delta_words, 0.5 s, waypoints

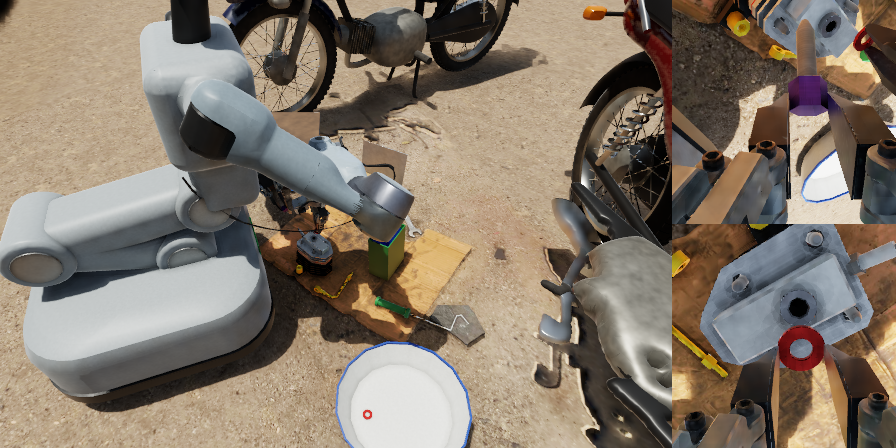R -58 932 909, -5 100 4, -34 -6 94, 24. L -169 867 943, 46 80 -39, 88 -46 10, 19. Camera 1109, 0 71 71, 100 0 0

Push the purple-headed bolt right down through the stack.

R right 1 down 2 tipaway 0 close 24 L right 1 down 1 near 1 tipaway 0 close 19
